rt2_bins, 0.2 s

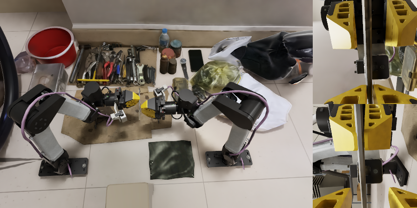R 192 3 166, 1 100 -1, 1 -1 -100, 34. L 238 32 173, 0 -100 -1, 2 1 -100, 5. Camera -180 -24 863, 49 -3 -87, -5 -100 1

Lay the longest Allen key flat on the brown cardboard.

0 128 133 128 128 127 129 167 128 128 128 128 128 128 250
